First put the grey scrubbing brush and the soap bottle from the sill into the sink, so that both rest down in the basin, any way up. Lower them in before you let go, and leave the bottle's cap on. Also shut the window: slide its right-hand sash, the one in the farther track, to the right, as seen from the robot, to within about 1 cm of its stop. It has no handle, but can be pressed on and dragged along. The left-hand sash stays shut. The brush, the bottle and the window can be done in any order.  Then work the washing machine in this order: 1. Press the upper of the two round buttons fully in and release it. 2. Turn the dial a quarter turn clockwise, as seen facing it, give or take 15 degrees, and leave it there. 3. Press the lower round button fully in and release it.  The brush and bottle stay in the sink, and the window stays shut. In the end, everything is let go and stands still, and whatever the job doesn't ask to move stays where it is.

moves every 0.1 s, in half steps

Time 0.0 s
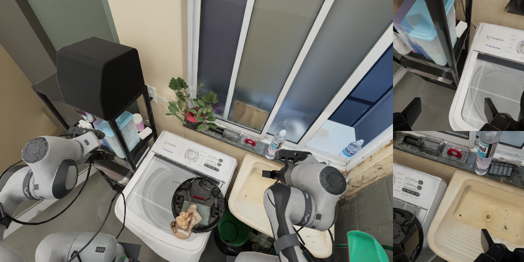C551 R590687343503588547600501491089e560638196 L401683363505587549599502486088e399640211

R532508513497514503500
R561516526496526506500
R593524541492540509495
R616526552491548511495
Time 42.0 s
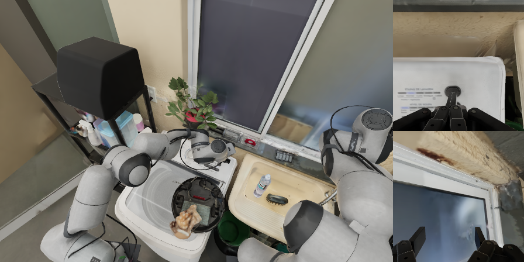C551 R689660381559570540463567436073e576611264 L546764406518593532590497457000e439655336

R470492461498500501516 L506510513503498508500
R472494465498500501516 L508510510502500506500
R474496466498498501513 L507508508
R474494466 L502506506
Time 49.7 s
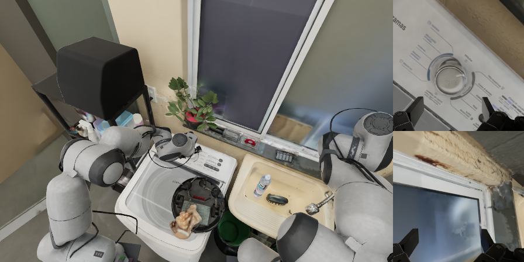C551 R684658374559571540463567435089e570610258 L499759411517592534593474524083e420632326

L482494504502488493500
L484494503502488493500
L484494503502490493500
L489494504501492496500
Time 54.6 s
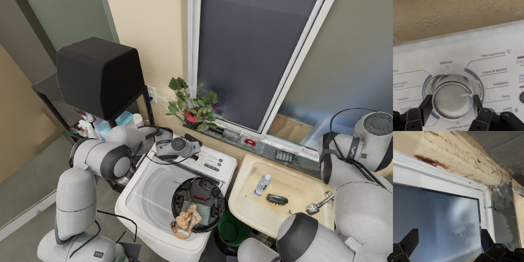C551 R684658374559571540463567435089e570610258 L499771418519591538582506444061e421641335

L509516514519608546490
L511516513515586539490
L510516511511570532490
L510516511507546521514
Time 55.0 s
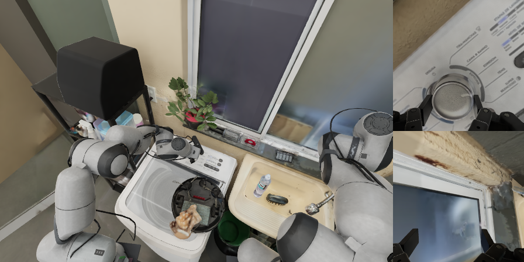C551 R684658374559571539463567435089e570610258 L498771419518591538542527414061e419642336

L510516511502526514513
L510516511501514508513
L509514510499508504508
L506508506499506504500
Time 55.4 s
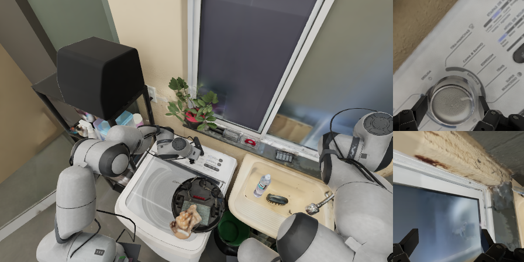C551 R684658374559571539463567435089e570610258 L499773419518591537535529411074e418644338

L506502504499506504500
L503498503
hold
hold
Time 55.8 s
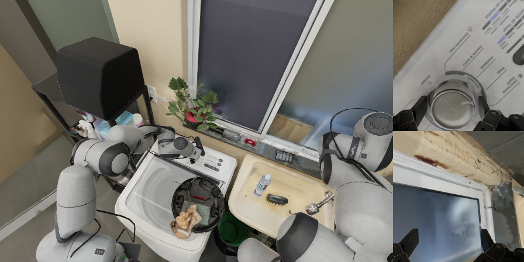C551 R684658374559571539463567435089e570610258 L500773420518591537533530411074e418645338

L496502499
L497502497
L495476485
L491448473
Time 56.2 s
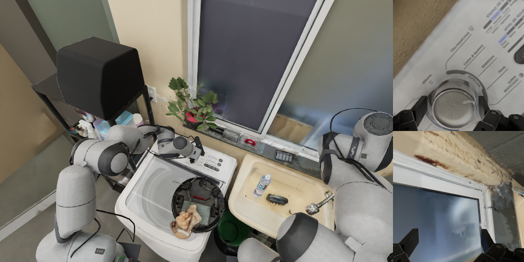C551 R684658374559571539463567435089e570610258 L500772420518591537533530410074e417644338

L483418461
L469396449
L465414452
L465444459499496504500
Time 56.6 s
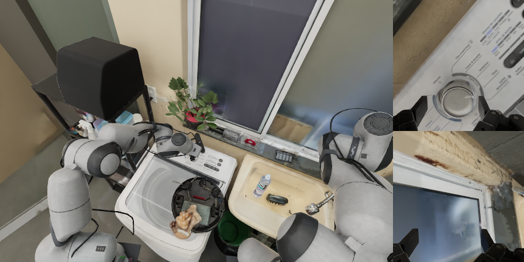C551 R684658374559571539463567435089e570610258 L500760418520591538532530410074e414638334

L470474466497496505500
L476492472497496503500
L482498477
L483496480
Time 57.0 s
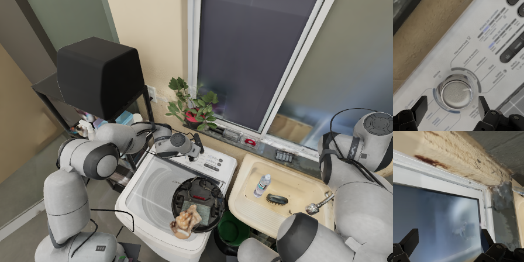C551 R684658374559571539463567435089e570610258 L499759415518591537533530410074e414635331

L487492485
L489490491
L493490498
L496496501
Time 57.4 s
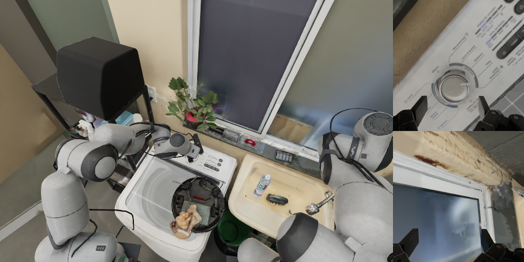C551 R684658374559571539463567435089e570610258 L497758414517591537533530411074e413634329

hold
L501504504
L505504503
L507504502
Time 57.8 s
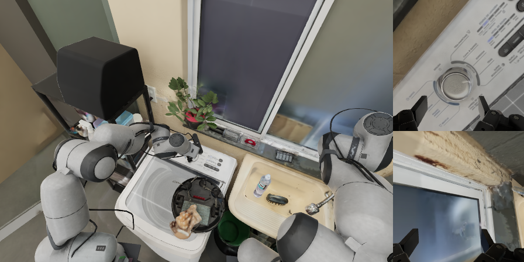C551 R684658374559571539463567435089e570610258 L496758414517591537534530411074e413633329

L509502501
L509502501
L509502501
L507502502
L505502503
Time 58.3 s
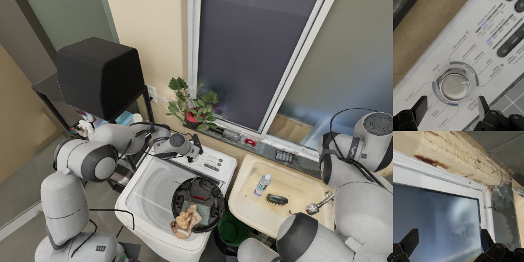C551 R684658374559571539463567435089e570610258 L497758414517591537533530411074e414633329

L505502503
L503502503
L503502503
L503502503
L503502503
L503502503
L503500503
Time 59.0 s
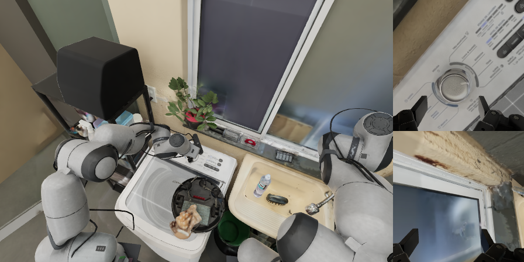C551 R684658374559571539463567435089e570610258 L497758414518591537533530411074e414633329

hold
hold
hold
hold
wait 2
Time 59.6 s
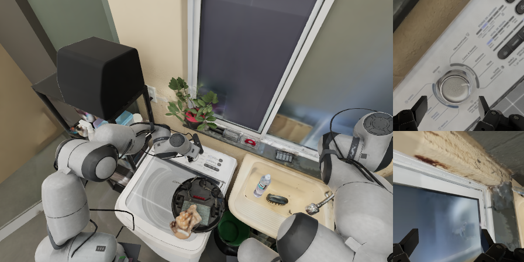C551 R684658374559571539463567435089e570610258 L497758414518591537533530411074e414634329

L523500488498488494489
L548498478498476488489
L570498471496464482479
L582496467497458478489
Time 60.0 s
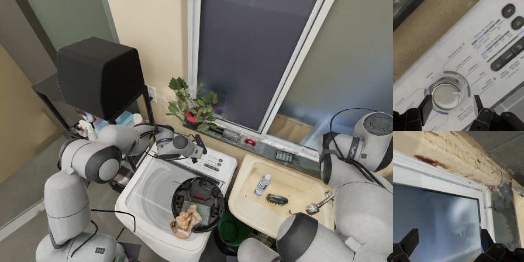C551 R684658374559571539463567435089e570610258 L502758412519591537542527413062e417634329

L584496468497454478478
L579496472499454477488
L576496475499454477478
L574496476499454477488
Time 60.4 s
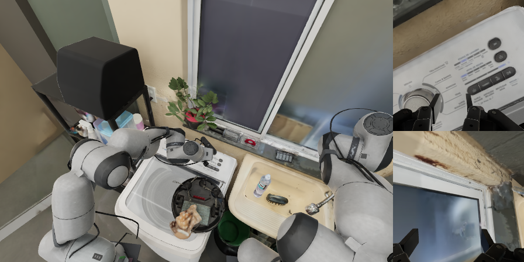C551 R684658374559571539463567435089e570610258 L518758404521590539565517426034e426634326

L575498478500452475478
L575498479501452477488
L578508483501454477478
L580516486499456479487
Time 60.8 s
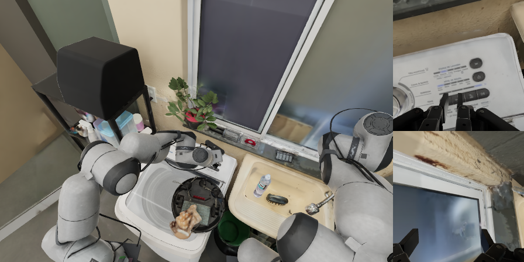C551 R684658374559571539463567435089e570610258 L530757399523588542581506442012e434636324

L560518497501466485489
L547530508501474491493
L534536520503480495495
L527538525503482497500
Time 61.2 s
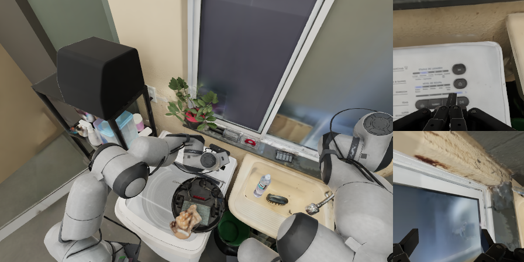C551 R684658374559571539463567435089e570610258 L539761397524587543587500451000e440640324

L525536523505486496500
L522530522506488498500
L514518518506490498500
L511514520506492500500
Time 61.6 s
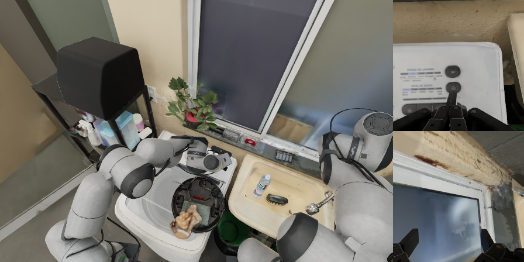C551 R684658374559571539463567435089e570610258 L543766397524587543589498454000e444645326

L505512522504494501500
L502514520505494503500
L502516520505494503500
L504516518505494503500
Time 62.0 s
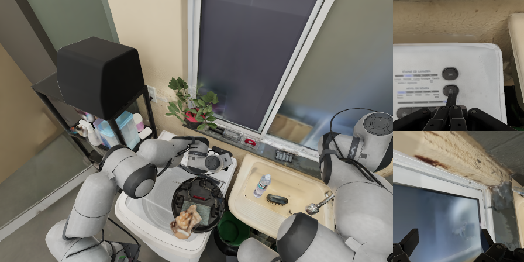C551 R684658374559571539463567435089e570610258 L544768398524587543589498455000e445647327

L504514518505494503500
L501508516505494503500
L497504516505494503500
L494500515507494502500
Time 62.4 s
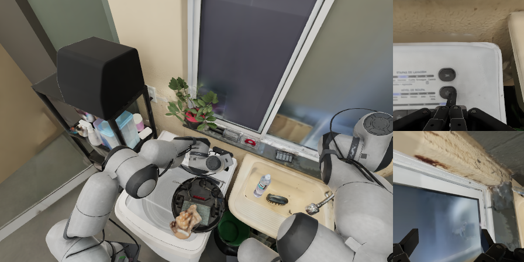C551 R684658374559571539463567435089e570610258 L545770399524587543589498455000e446648327

L492500515505494503500
L492498513505494503500
L492498513505494503500
L495498510504496501500
